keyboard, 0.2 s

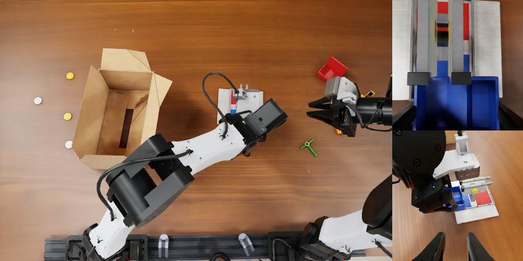R 271 708 273, -79 57 24, 29 0 96, 20. L 139 863 293, 14 87 47, 99 -12 -8, 60. Camera 908, 0 95 30, 100 0 0

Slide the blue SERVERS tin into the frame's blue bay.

R> x1 L> a1 f1 x12
